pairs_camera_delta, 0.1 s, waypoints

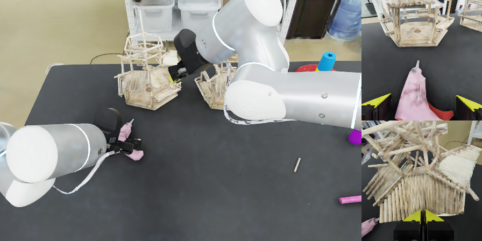R -22 -122 886, -52 31 80, 75 -29 60, 3. L -164 54 861, 26 -2 97, 94 24 -25, 84. Camera 690, -2 -67 -74

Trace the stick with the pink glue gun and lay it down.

R: position x=-4 y=-1 z=-2 rotation rx=-0.4 ry=-0.4 rz=-0.3 grip=-3 | L: rotation rx=-0.1 ry=+0.0 rz=+0.4 grip=+1
